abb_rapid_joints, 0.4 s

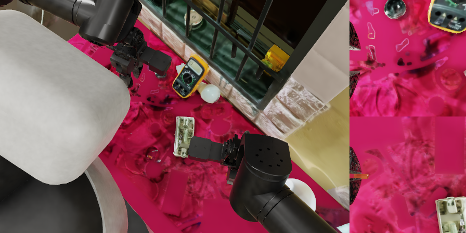R joints -88 -53 118 -130 2 45 58, 328 -183 98, 0 0 -100, 83 55 0, 5. L joints -60 55 -78 -127 41 89 -24, 326 230 85, -1 -1 -100, -95 -30 1, 27. Camera 119 -177 939, 24 25 -94, 73 -69 0
T_ROB_R: MoveAbsJ [-87.7,-52.6,117.6,-129.9,1.6,44.7,58.3], vmax, fine, tool0;
T_ROB_R: g_MoveTo 4.8;
T_ROB_L: MoveAbsJ [-60.3,54.7,-78.0,-126.6,40.9,89.2,-24.2], vmax, fine, tool0;
T_ROB_L: g_MoveTo 27.3;

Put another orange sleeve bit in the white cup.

T_ROB_R: MoveAbsJ [-89.1,-59.2,116.9,-126.0,0.0,40.1,58.4], vmax, fine, tool0;
T_ROB_R: g_MoveTo 0.0;
T_ROB_L: MoveAbsJ [-60.9,45.1,-77.2,-109.8,104.7,86.9,40.8], vmax, fine, tool0;
T_ROB_L: g_MoveTo 27.9;
